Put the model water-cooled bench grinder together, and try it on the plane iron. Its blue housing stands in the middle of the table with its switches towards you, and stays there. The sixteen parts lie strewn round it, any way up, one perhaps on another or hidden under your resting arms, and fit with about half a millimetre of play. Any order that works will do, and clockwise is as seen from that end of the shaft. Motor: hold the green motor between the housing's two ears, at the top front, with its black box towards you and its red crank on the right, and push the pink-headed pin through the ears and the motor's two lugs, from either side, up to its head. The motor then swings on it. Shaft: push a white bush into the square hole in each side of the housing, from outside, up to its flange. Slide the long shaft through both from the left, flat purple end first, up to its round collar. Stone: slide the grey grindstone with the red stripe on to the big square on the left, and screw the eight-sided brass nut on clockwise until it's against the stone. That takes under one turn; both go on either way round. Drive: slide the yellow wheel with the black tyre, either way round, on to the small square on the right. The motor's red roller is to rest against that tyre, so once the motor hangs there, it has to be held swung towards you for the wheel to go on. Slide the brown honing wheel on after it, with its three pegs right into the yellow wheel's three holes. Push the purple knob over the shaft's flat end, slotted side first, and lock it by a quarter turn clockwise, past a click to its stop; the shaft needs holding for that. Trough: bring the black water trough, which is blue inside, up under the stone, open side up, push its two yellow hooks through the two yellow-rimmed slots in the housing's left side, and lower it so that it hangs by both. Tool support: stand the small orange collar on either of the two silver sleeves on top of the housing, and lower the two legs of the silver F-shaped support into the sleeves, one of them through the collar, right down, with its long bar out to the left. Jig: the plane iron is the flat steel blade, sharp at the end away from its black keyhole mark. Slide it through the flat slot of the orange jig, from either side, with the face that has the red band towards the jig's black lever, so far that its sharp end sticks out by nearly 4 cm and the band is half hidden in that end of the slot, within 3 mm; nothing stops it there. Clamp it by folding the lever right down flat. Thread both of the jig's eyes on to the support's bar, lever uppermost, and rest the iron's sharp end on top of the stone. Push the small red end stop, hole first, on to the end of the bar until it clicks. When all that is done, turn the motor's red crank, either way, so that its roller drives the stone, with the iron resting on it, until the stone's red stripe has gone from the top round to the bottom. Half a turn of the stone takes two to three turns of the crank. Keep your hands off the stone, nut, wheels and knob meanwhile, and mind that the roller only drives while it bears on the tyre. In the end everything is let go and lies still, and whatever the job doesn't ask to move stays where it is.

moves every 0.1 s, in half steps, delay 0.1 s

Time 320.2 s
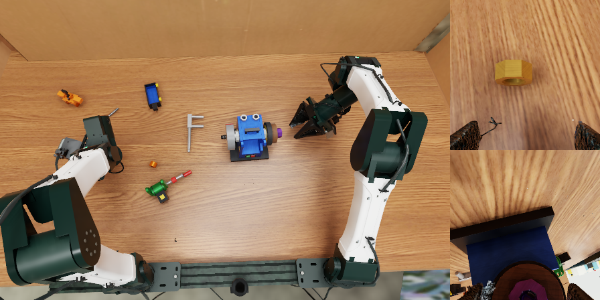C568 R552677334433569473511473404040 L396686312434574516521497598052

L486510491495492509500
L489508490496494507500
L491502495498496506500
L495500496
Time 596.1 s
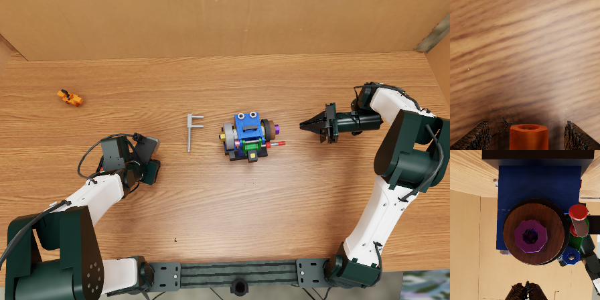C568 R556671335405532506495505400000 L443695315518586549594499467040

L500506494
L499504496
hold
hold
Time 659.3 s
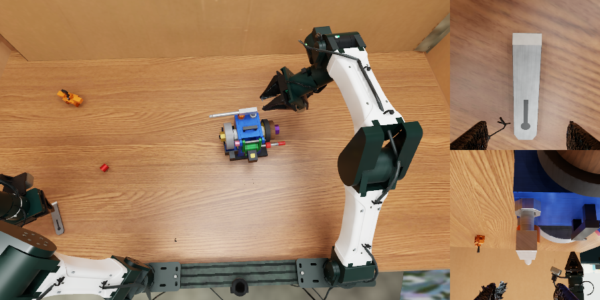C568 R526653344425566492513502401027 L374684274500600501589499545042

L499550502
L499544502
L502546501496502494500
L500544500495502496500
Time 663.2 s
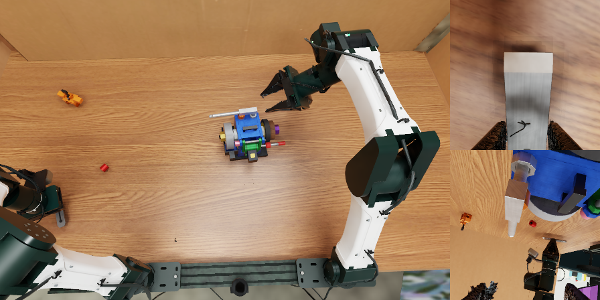C568 R526644338424564494526522406038 L377693281497600501594502535022

R484454454528476516500 L521454573517528523490
R483454452528474516500 L528456573518530521490
R484454454526476515500 L530456567517528518490
R485450452530476517507 L534454569518528521490
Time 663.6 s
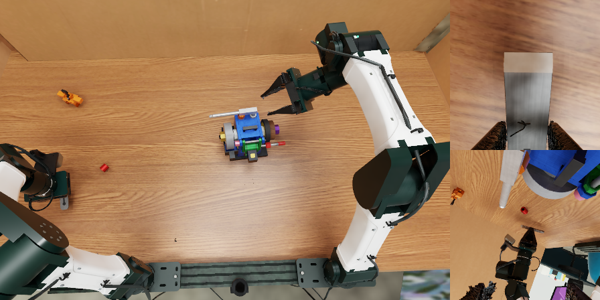C568 R525638333421561494535537414039 L380690293488599510597510521022

R484450448532476517507 L539452571518530521490
R485454451528478516500 L540452567519528519490
R483454450530478517500 L542450567519528519490
R483456450530476517500 L547450567521528518490
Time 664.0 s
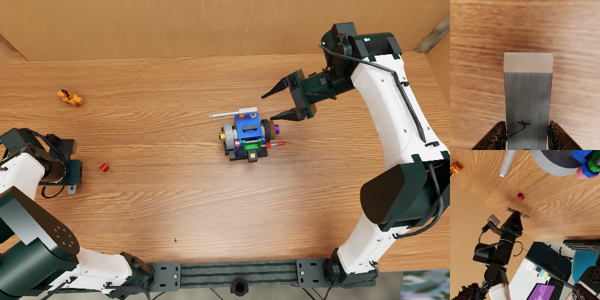C568 R525632328419558495541550424045 L386687304482596520598517507022

R485460451528478516500 L548450563519528517490
R483460450530476517500 L553448561521528518490
R485460446530476517500 L557446562523530519490
R484462448530478517500 L556444557522528516490
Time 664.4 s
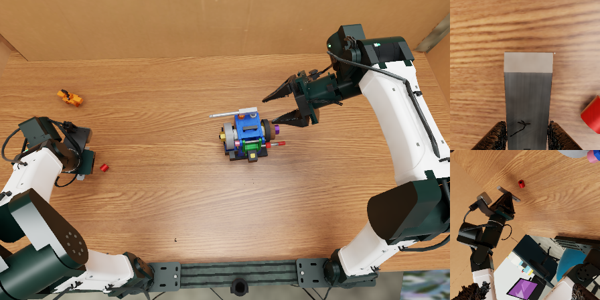C568 R524628323417556496544561434045 L393684313479593529597523495022

R483464450526480515500 L561444555523528514490
R484468454525480515500 L564442554525528515490
R485472459521482513500 L567442551525528515490
R487480464517484512500 L570442547525528515490
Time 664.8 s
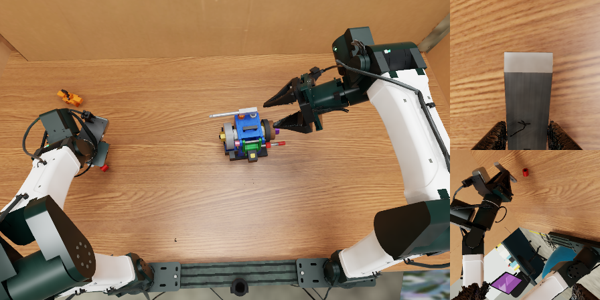C568 R524623318415553496547572449045 L404679323478588542593532482022

R488484468511488512500 L572440544525528515490
R486486472509490511500 L572440542523528512490
R488488475505492510500 L576438539526528511490
R489488477501494509500 L579438536526528511490
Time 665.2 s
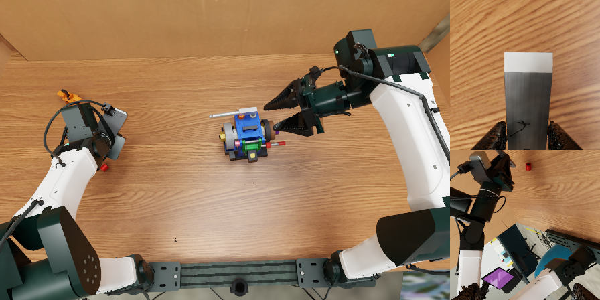C568 R523621315414551496547576456045 L416675330481582554588539471022

R488490479502494507500 L582438532526528511490
R489492482500494506500 L581436528526528509490
R489492482500494506500 L583436524526528509490
R489492482500496506500 L584434520527528507490
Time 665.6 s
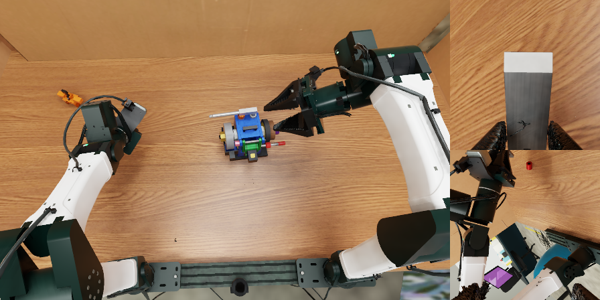C568 R523621315414551495547577457045 L428670335487575565581546463022

R491492484500496506500 L559446514521520505490
R493492489 L561444508521518505490
R497496497 L570442507524522504490
L588434509528526505490
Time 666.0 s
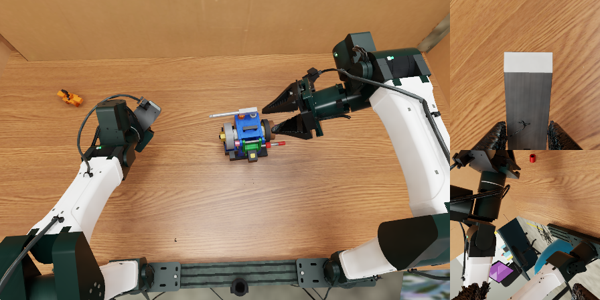C568 R522620313413548494546578458045 L438666338492569572575552459022

L564442505524520504490
L564442499523520501490
L572440495523522501490
L588432496527526501490
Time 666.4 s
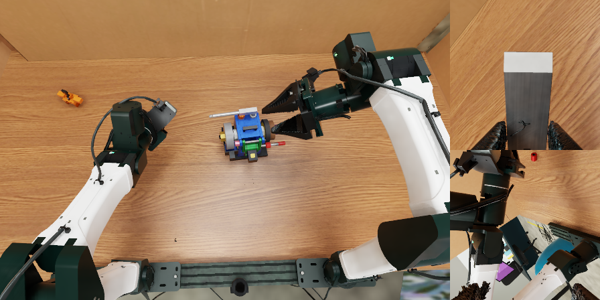C568 R522620313412548494546578458045 L449661339500562578569557455022

L566440497523520501490
L563442490523520500490
L568440485525520500490
L585432481528526499490
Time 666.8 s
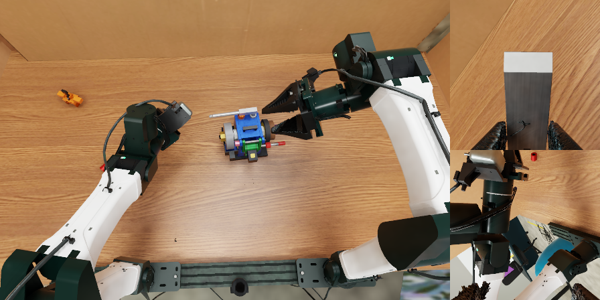C568 R522620313412548494546578458045 L460657339508555583563561453022

L565440484523520500490
L562442481522518497490
L568440475524520498490
L581432468527524496490
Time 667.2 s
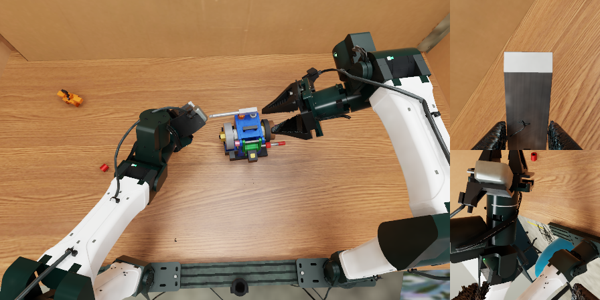C568 R522620313412548494546578458045 L472652337518547586558566452022

L562438475525520496490
L557438471523518495490
L563440465523520495490
L576432456527524495490
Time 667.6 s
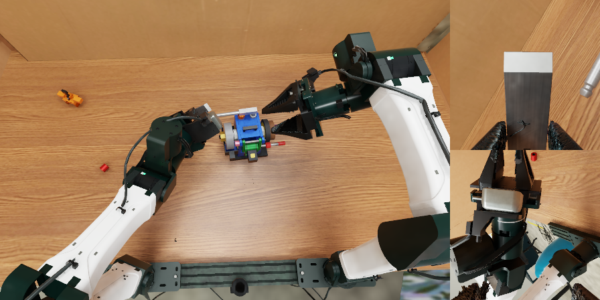C568 R522620313412548494546578458045 L482647333528539588553570452022

L557438464523520493490
L552442461522518493490
L556440454523520493490
L567434447524524491490
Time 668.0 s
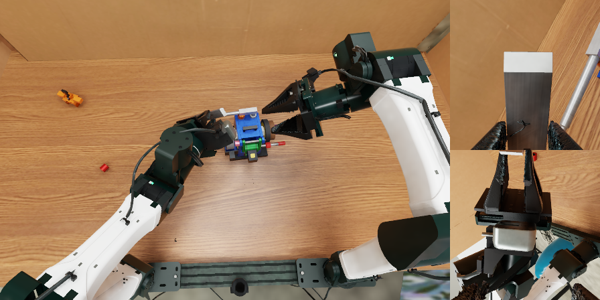C568 R522620313412548494546578458045 L491642329537531587550573453022

L549440456522520493490
L540446459520516492490
L535450459518514491490
L533452460515514493490
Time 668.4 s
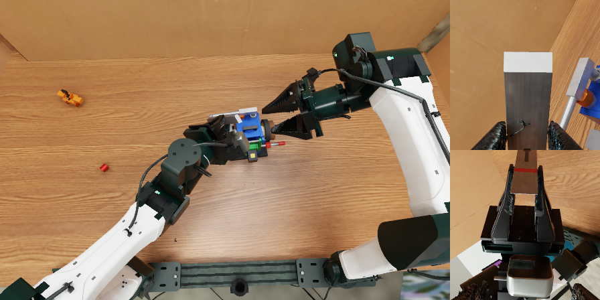C568 R522620313412548494546578458045 L501637322548522585546576454022

L524452466515512493490
L521454471515510493490
L518456472513508492490
L514462477511506493490
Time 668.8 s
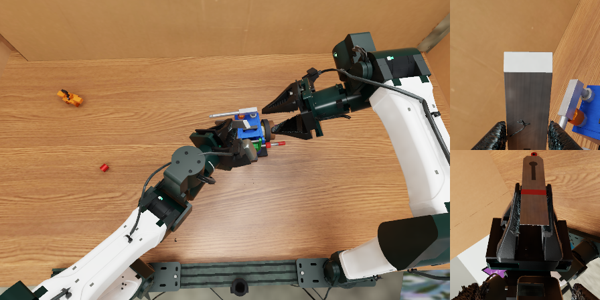C568 R522620313412548494546578458045 L504635319552519583545577455022

L510460478511506493490
L510460478511506493490
L513458475513508492490
L514458473513508492490
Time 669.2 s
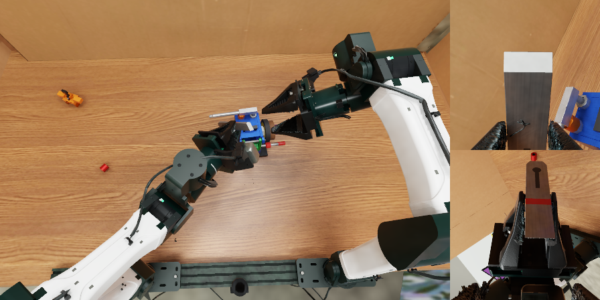C568 R522620313412548494546578458045 L507634317554517582544577455022

L510462478511506493490
L506464483509504492490
L503466486509504492490
L503466486508504494490
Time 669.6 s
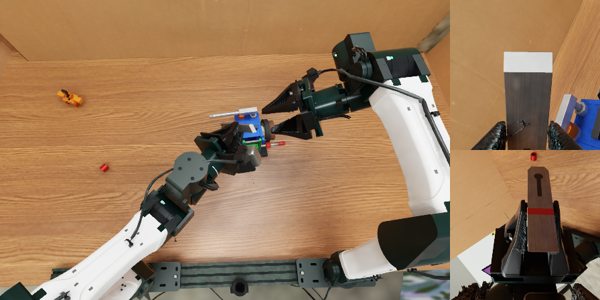C568 R522620313412548494546578458045 L508633316556515581544578455022

L503468486508502494490
L503468486508502494490
L502474488506502496490
L500484494
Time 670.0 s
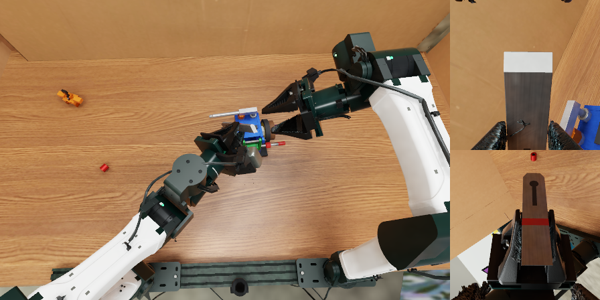C568 R522620313412548494546578458045 L508630315557512581545578457022

L499492497
hold
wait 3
R490506499
R478514497
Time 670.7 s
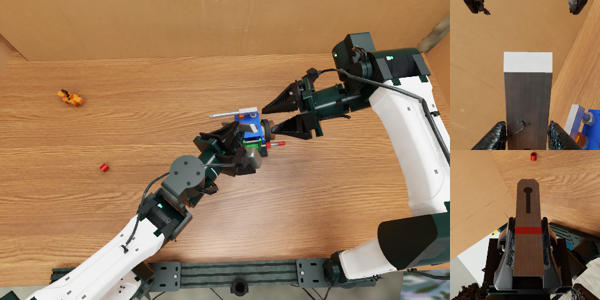C568 R522620313412548494546578458045 L508628314557511581546578458022

R470520494
R469516485496504499500
R474506485
R477498481
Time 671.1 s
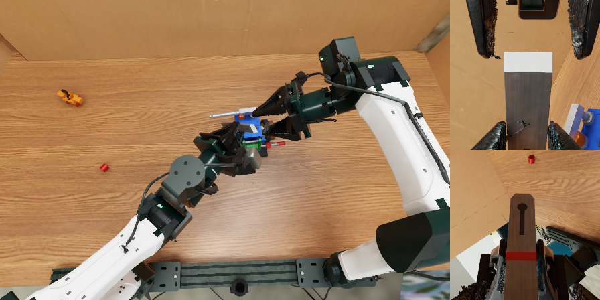C568 R517625314413548493546578459045 L508629314557511581545578457022

R480494485
R482496485
R486494487
R487494487
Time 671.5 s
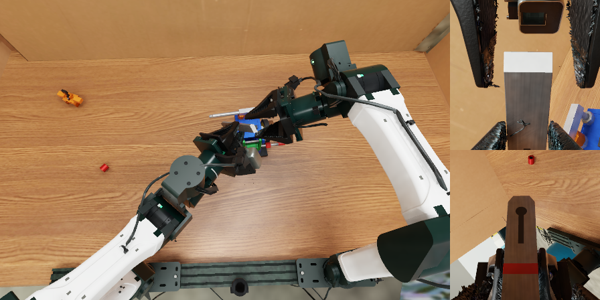C568 R514627313413548493546577457045 L508629314557511581545578457022

R487492489
R486492487
R490490486
R496488488
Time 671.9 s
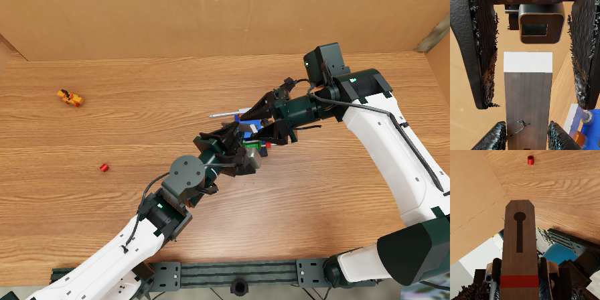C568 R511628313413548493546577456046 L508629314557511581545578457022

R499486489
R499484491
R499484491
R499484491506500502500
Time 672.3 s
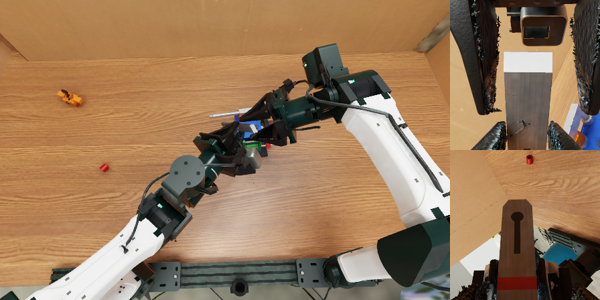C568 R511628313413549493546577455046 L508629314557511581545578457022

R501486492
R500492494
R499498497
hold
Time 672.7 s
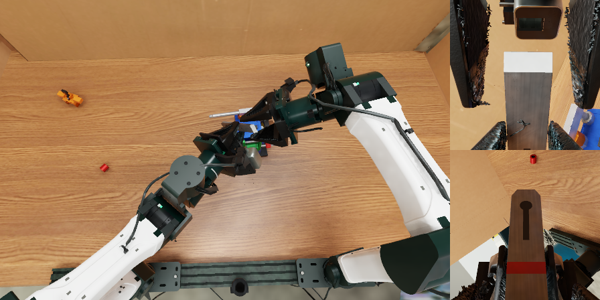C568 R511626312413548495546578457046 L508629314557511581545578457022

hold
hold
hold
R500500500500500500460
R500500500500500500460
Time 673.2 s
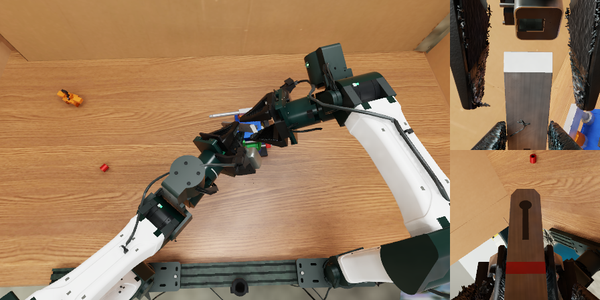C568 R511626312413548494546578457034 L508629314557511581545578457022

R500500500500500500477
R500500500500500500479
R500500500500500500479
R500500500500500500479
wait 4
L500498500501500498514
L500498500501500498512
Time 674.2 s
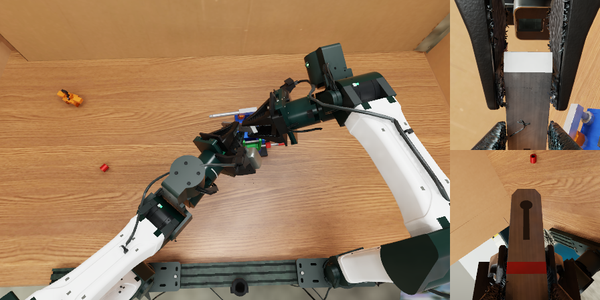C568 R511626312413548494546578457022 L508629314557511581545578457022

L500498500501500498510
hold
L500506500
L500506500
